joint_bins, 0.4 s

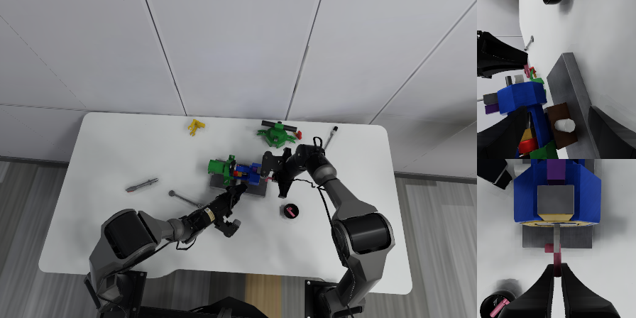R joints 16 111 -73 19 52 -79, 357 -148 76, 2 29 -96, 99 -11 -1, 7. L joints -50 119 -37 -5 -52 93, 302 -30 61, 63 -64 -43, -27 33 -90, 70. Camera 58 -45 958, 38 3 -92, 5 -100 -1

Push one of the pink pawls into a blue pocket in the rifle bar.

131 130 125 127 128 132 8 128 128 128 128 128 128 180
